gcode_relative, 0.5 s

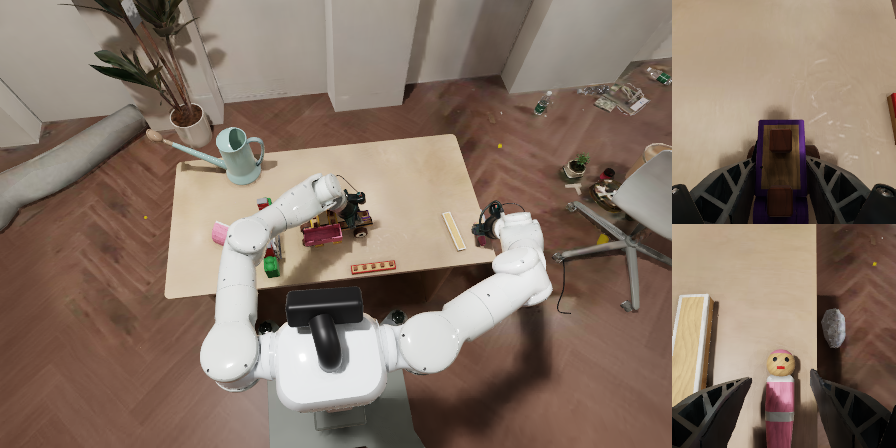R 463 -569 50, 49 6 -87, 13 -99 0, 46. L 516 -123 94, 6 -49 -87, -99 -11 0, 31. Camera -138 -21 1304, 46 -1 -89, -6 -100 -2

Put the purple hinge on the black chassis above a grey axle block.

T1 G91 G1 X0.0 Y0.0 Z0.0 A0.0 B0.0 C0.0 S45.9
T2 G91 G1 X1.0 Y-9.2 Z-2.4 A0.0 B0.0 C0.0 S0.0
